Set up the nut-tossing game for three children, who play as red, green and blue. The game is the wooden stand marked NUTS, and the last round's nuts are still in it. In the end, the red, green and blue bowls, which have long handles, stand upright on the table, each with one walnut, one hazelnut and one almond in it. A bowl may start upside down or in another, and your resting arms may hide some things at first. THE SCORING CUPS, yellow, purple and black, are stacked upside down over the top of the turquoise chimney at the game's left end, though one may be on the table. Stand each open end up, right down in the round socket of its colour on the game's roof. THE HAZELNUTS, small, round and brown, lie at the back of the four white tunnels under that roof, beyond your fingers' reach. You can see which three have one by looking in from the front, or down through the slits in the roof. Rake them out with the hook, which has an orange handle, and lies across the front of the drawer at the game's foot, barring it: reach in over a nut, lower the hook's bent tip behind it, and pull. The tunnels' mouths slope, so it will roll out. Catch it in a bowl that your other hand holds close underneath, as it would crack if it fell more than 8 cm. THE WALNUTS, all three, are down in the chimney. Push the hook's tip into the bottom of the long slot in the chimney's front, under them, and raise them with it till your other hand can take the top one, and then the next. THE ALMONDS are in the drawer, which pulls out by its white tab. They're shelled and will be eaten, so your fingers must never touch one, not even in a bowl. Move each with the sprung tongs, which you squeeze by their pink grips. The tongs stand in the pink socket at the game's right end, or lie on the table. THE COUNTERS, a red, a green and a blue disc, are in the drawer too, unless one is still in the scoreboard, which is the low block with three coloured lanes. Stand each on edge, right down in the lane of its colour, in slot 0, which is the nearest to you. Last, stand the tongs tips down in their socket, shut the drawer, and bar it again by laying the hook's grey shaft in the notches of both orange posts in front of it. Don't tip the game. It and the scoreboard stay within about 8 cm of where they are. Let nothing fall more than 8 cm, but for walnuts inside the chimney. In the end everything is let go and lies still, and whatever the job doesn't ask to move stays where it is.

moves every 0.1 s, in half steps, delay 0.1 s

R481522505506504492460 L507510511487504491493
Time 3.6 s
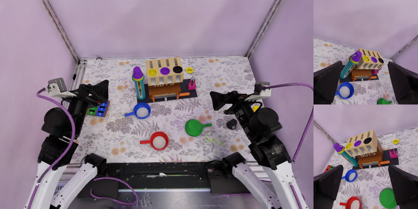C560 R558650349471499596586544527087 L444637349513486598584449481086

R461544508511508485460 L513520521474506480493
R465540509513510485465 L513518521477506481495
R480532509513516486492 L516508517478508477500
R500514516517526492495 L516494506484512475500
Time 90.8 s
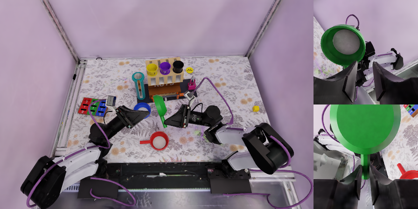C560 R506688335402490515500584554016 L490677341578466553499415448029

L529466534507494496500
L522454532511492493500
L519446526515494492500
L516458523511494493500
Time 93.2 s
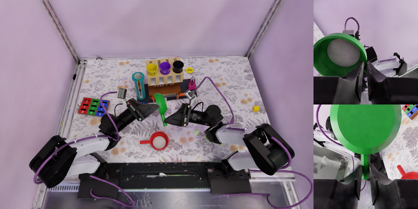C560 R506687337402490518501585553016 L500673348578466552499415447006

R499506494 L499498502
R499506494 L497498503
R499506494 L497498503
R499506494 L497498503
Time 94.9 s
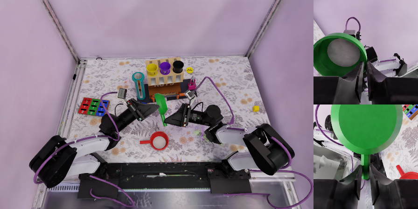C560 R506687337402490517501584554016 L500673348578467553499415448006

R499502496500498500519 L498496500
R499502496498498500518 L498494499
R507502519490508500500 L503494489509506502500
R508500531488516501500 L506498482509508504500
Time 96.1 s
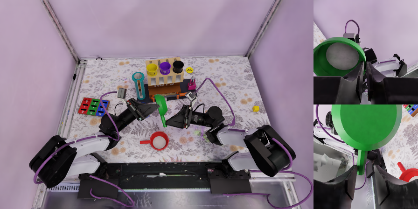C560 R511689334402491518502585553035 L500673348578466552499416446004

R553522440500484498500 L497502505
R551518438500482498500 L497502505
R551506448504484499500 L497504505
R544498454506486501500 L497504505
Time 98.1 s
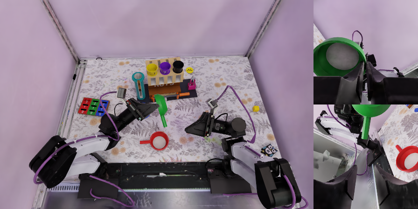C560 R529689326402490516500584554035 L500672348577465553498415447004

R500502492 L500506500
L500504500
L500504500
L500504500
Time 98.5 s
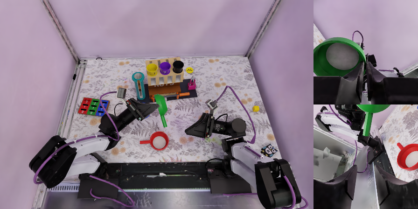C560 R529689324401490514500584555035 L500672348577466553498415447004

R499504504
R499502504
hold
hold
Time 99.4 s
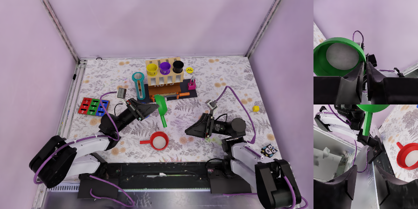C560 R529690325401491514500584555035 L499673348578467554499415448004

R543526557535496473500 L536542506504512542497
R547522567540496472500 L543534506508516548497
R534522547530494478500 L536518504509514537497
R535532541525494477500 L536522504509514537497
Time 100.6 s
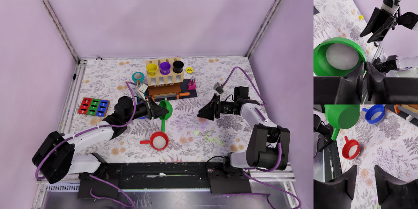C560 R548704354405523521530548582035 L510692352589515542539426445004

R542508562533498482500 L542528502509514535497
R543508568534498479500 L541528506509514537497
R542506562533500482500 L539522507508512533497
R543506568534500479500 L539526509509512535497
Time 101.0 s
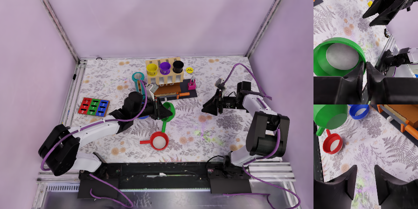C560 R555708364408530525535532588035 L516697352588530536547434442004

R544508572534500479500 L541532506507512537497
R539506569531500482500 L537526507509510535497
R543506574536500479500 L539528507509512537497
R546506577539502476500 L537532509508512539497
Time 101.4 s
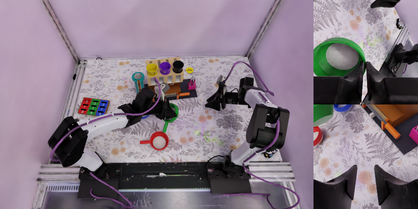C560 R561712373412537529537517591035 L520703353583545532555443439004

R540500571536502479500 L535524508508512533497
R543500574538502478500 L537532509507512537497
R543502576537502476500 L536536506506514542497
R534496562531500482500 L545540507508516548497
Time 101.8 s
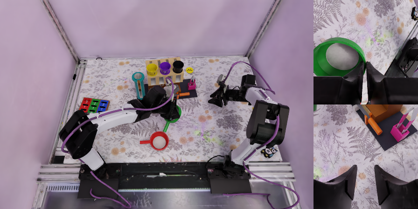C560 R567716381417543536539498592035 L525709355575559529561454435004

R523490544522500490500 L547544507508516551497
R511482528516500496500 L540548503507516554497
R507480519511500502500 L535546502505516554497
R504480516509500502500 L525546502506516556497
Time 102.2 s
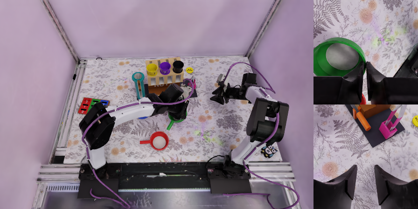C560 R570718385420545539539490592035 L534716357562574525564470430004

R501480514507500502500 L519546502505516561497
R501482512505500503500 L516550500506516558497
R500486508 L514554497506516556497
R497490503 L500542492502512543497
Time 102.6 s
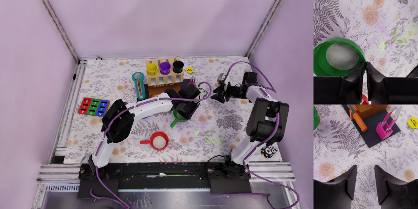C560 R570716387420544540539487591035 L541722359545586523564487425004

R496496499 L493538489501508529497
R495498497 L492530492502504516497
R495498497 L501524498503504505497
R495498497 L508528498
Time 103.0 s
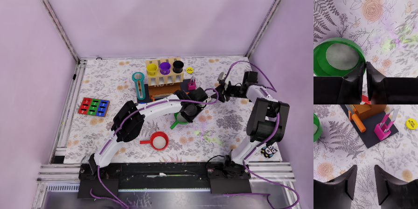C560 R570715387420544540539487591035 L541727358537591521563493423004

R497500497 L510532498
L507534496
L502532493
L500532492
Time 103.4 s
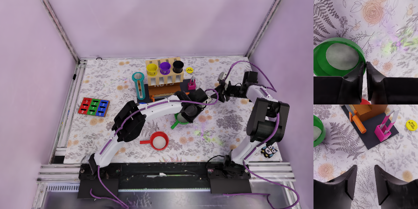C560 R570715387419543540539487591035 L542730359537590522563493423004

L498530490499502506497
L498528490499502506497
L500522492
L500518492
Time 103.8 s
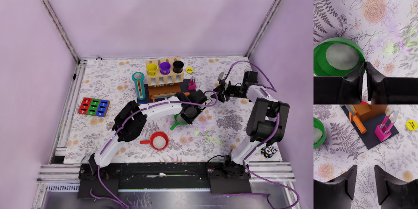C560 R570715387419543540539487591035 L542732358536591521563493423004

L500518492
L500516492
L500518492
L500516492
L500516492
L499510494
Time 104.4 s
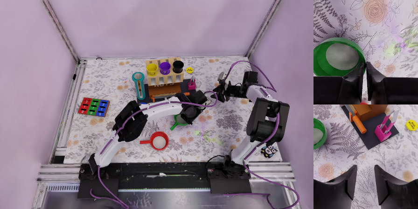C560 R570715387419543540539487591035 L541733358536591521563493423004

L499504496
L497504497
L497504497
L499504496
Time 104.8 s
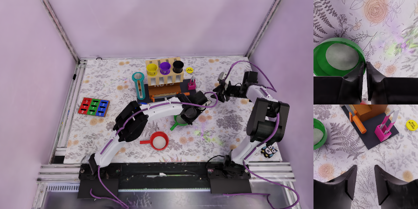C560 R570715387419543540539487591035 L541734358535591522563495422004

L497504497
L498504499
L498504499
hold
L499502496
L499502496
L500502498
hold
L498502499500500500517
L498502499500500500517
L498502499500500500515
L505492503
L507488504
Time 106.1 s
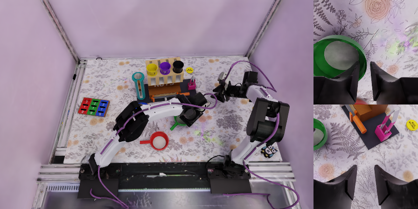C560 R570715387419543540539488591035 L540736357533592521563495422019

L507488504
L507488504
L507488504
L507488504
L509458504503504495500
L512428505504506493500
L512422505504506493500
L484418510508512484529
L451422512513516476529
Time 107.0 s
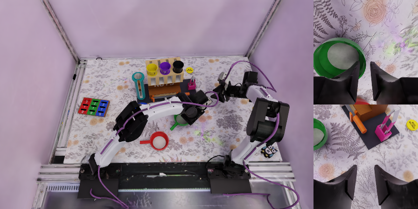C560 R570715387419543540539488591035 L542731359536591522561495421027

L448432507513516478521
R478506503504488501500 L444438524516514471500
R458514504504476501500 L449452535519514467500
R441518504507468502500 L434478524517516469500
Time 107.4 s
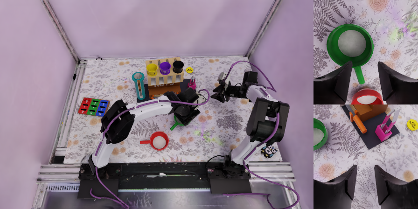C560 R569717387418543539538489592035 L531725359545586524555495417048

R426516508511462503500 L425480522518518471500
R417504514517458504500 L435470528521518466500
R418496518522458505500 L441464527522520464500
R416498520520458505500 L439464527524520463500
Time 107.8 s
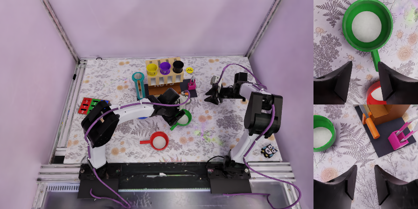C560 R559723386413542523521489597035 L516726361553581526551494414048

R418502518517460504500 L437468528524520465500
R416504517516462504500 L432470527525520467500
R419504516514462505500 L431472523523520470500
R423502515514464507500 L431474519521520470500
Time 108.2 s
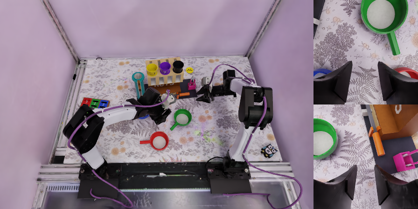C560 R549727388409541509503485599035 L502725364563571530547496412048

R428500516514464507500 L430476515521522470500
R445494509512472507500 L455478509517520475500
R453494520510480506500 L456482505515520478500
R461496532507486504500 L452486499515522476500
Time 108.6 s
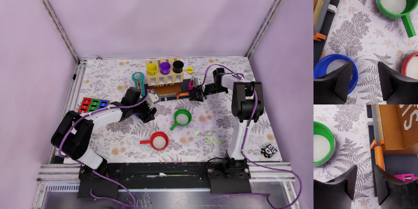C560 R541730390409540498490482598035 L491725367571563532543498410048

R458498547507488504500 L431492496513520476500
R462496540507490504500 L444490497511516479500
R470492520505492505500 L450486496511518479500
R479486505505494505500 L449486492513522476500
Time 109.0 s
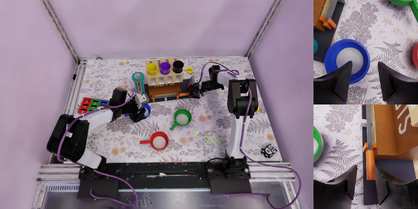C560 R538732395409540496487481597035 L480725369576557532540498408048

R485482506505496505500 L432492492510520475500
R485482506505496505500 L446494489507516480500
R485482506505496505500 L463496482505518480500
R485482506505496505500 L474500478502518483500
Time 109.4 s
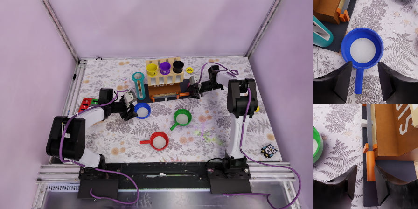C560 R538731395408540495487481597035 L468724372580549534538503408048

R487486505505496503500 L470504479500516484500
R492492502 L469508483496510484500
L479506482496512484500
L487502482497510486500
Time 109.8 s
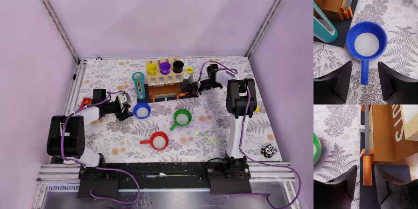C560 R536729396408539495485479597035 L462725372583545534536504407048

L490498486497510486500
L491494490497508486500
L492492492497508486500
L489490497497506486500
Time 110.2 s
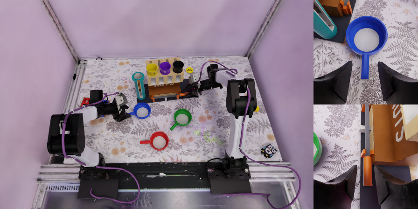C560 R536729396408539495485479597035 L460727371584544532535503406048

L493486498499506488500
L500486498499506488500
L505486495497506488500
L507486494497506488500
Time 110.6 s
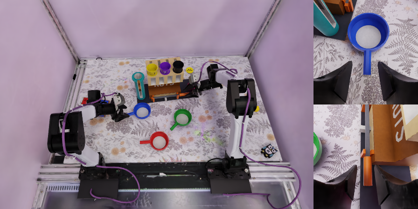C560 R536729396408539495485479597035 L458726371584543532534504406048

L507486494495506489500
L507486496495504489500
L505488497495504489500
L505492495496502493500
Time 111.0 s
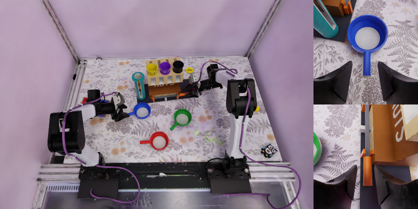C560 R536729396408539495485479597035 L459725371586541531533503406048

L503496495497502495500
hold
hold
hold
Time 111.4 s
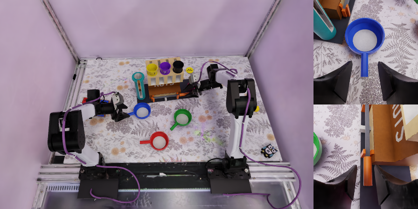C560 R536729396408539495485479597035 L459725371587539529532500405048

hold
hold
R496514507 L498526511507500502493
R491528515499500502500 L499552521513500503493
R490536519 L500568510507500502495
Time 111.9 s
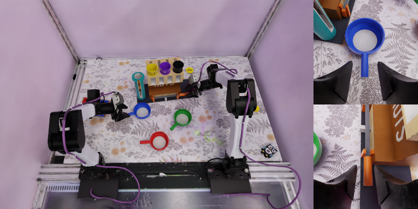C560 R536730396408539494485479597035 L459726371587539529532500405045

R488538519499500502500 L502576493500500500500
R489528513 L502550485
R488518511500500502500 L503528489
R489508507 L502510491502500501460
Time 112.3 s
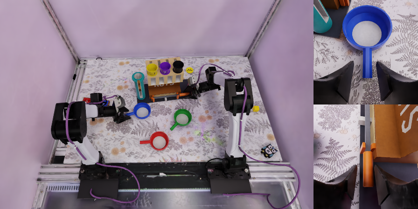C560 R536738398408539494485481597035 L459735372587539529532500405042

R489502505 L502508491502500501460
R489496505 L503508487500500500472
R490494502 L503510487500500502485
R490496502 L503510487499500502485
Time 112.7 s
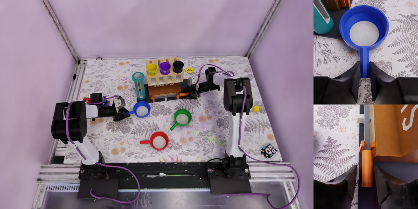C560 R536738398408539494486480597035 L459735373588538530531502405016

R490496500 L501508487496500501485
R490496500 L500508490
R492496500 L500508490
R496496501 L500506490
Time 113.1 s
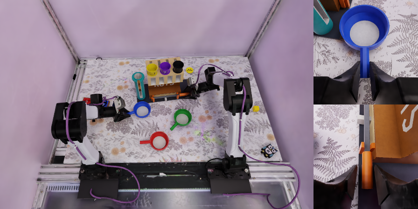C560 R535738398408539494485481597035 L459735372588538530531503405016

L500506492
L501488487492498502490
L500474484490500502490
L499466486490498502490
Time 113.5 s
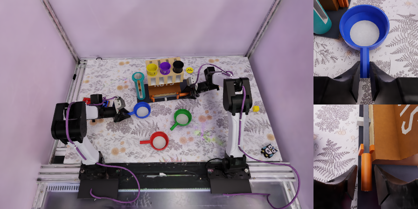C560 R534738398408538494485481597035 L459735370587539529532499405016

L500458498
L499456515506500501490
L499454523510500500490
L499452531514500499490
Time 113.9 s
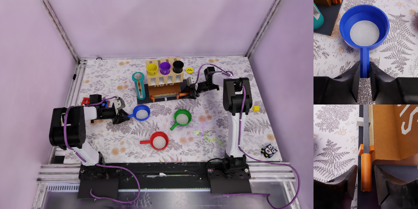C560 R534738398408538494485481597035 L459733366587542527532494406016

L500450535516502498490
L500448541518502500490
L500446543518502500490
L500448541520502499490
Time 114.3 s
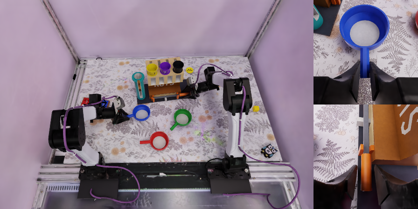C560 R534738398408538494485481597035 L459731366587542527532493406016

L499454539518502500490
L499458539518502500490
L499462539518502500490
L500462541520502499490
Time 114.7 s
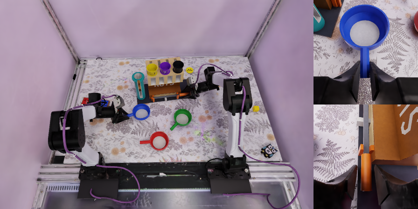C560 R534738398408538494485481597035 L459730366587542526532493406016

L499464539520502499490
L499464539520502499490
L500466535518502500490
L502474526514502499490
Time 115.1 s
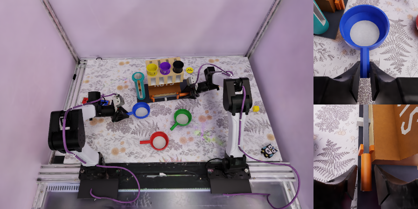C560 R534738398408538494485481597035 L459727369587541528532497405016

L501484514510500498490
L501492506
hold
L503500497
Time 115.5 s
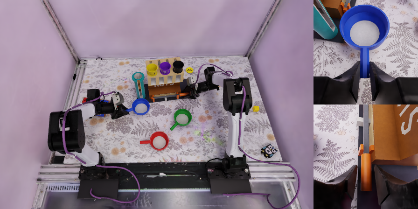C560 R534738398408538494485481597035 L459725372586540530532502405016

L505502495
L504502493
L504504491
L502504491
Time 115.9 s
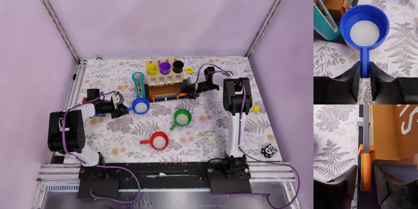C560 R534738398408538494485481597035 L459724372587539531532503405016

L502504491
L502506491
L502506491
L501506494
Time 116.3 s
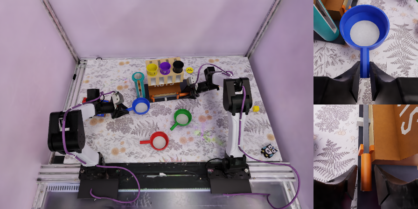C560 R534738398408538494485481597035 L459724372587539530532502405016

L500504498
hold
hold
R500500500500500500466
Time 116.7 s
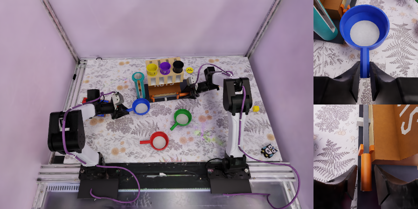C560 R534738398408538494485481597035 L459725371587539530532501405016

R500500500500500500466
R500500500500500500477
R500500500500500500484
R500502498500500500484
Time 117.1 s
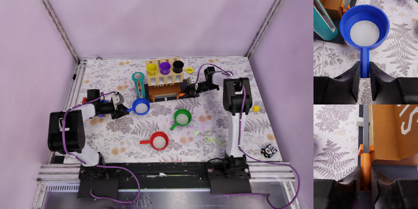C560 R534738398408538494485481597018 L459725371587539530532501405016

R500500500500500500484
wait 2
R497488495497498505490
R494474491495498512490
R494458493497498511490
R496446491497498511490
R507436480498498507490
R517424469499498504490
